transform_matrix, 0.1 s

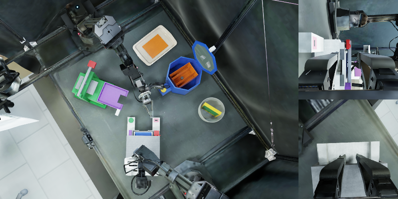R -161 -273 110, -25 -35 -90, -82 58 0, 21. L 18 -89 103, -18 -98 1, 1 1 100, 32. Camera -63 -163 1283, 10 12 -99, 83 -56 1
right matrix: -0.521 -0.817 -0.247 -0.161 -0.740 0.577 -0.347 -0.273 0.426 0.002 -0.905 0.110; gripper: 0.021
left matrix: 0.983 0.006 -0.183 0.018 -0.183 0.007 -0.983 -0.089 -0.005 1.000 0.008 0.103; gripper: 0.032

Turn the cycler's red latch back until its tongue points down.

right matrix: -0.522 -0.816 -0.249 -0.150 -0.742 0.578 -0.339 -0.262 0.420 0.007 -0.907 0.110; gripper: 0.020
left matrix: 0.983 0.005 -0.184 0.018 -0.184 0.005 -0.983 -0.089 -0.004 1.000 0.006 0.103
